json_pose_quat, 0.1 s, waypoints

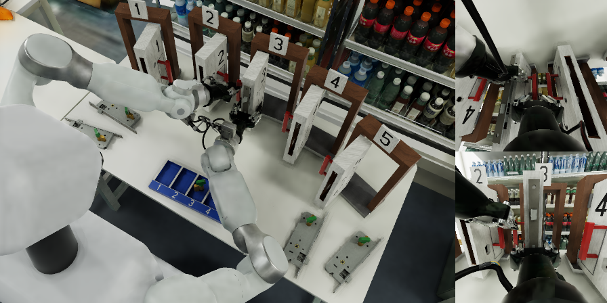R 748 -7 119, 99 9 -14, 9 -100 1, 56. L 742 50 167, 84 -20 -50, 24 97 0, 16. Camera -13 -343 1179, 44 25 -86, 50 -87 0
{"right": {"position": [0.748, -0.007, 0.119], "rotation": [0.028, -0.755, -0.036, -0.654], "gripper": 0.056}, "left": {"position": [0.742, 0.050, 0.167], "rotation": [0.495, 0.104, 0.861, -0.059], "gripper": 0.016}}

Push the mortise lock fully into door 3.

{"right": {"position": [0.756, -0.007, 0.121], "rotation": [0.028, -0.757, -0.036, -0.651], "gripper": 0.057}, "left": {"position": [0.742, 0.049, 0.167], "rotation": [0.494, 0.108, 0.861, -0.061], "gripper": 0.010}}
